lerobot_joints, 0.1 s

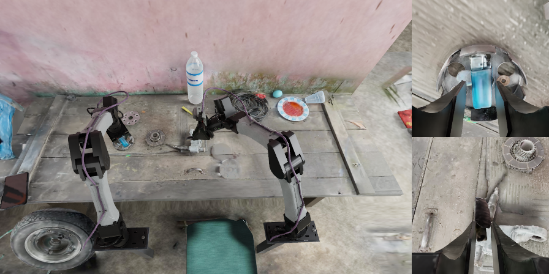R joints 31 125 99 -19 -56 -38, 393 43 134, -7 92 -39, 100 7 -2, 17. L joints 7 126 97 -44 -9 -26, 456 407 30, 27 19 -94, 57 -82 0, 33. Camera -160 27 977, 54 -3 -84, -4 -100 1
{"right_j1.pos": 30.9, "right_j2.pos": 125.0, "right_j3.pos": 99.3, "right_j4.pos": -18.5, "right_j5.pos": -55.8, "right_j6.pos": -37.6, "right_grip.pos": 19, "left_j1.pos": 7.2, "left_j2.pos": 125.6, "left_j3.pos": 97.4, "left_j4.pos": -44.5, "left_j5.pos": -8.8, "left_j6.pos": -26.4, "left_grip.pos": 38}

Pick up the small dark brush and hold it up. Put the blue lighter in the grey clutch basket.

{"right_j1.pos": 30.8, "right_j2.pos": 125.0, "right_j3.pos": 99.8, "right_j4.pos": -19.0, "right_j5.pos": -55.9, "right_j6.pos": -37.7, "right_grip.pos": 0, "left_j1.pos": 7.0, "left_j2.pos": 125.7, "left_j3.pos": 97.1, "left_j4.pos": -44.3, "left_j5.pos": -8.8, "left_j6.pos": -26.0, "left_grip.pos": 38}
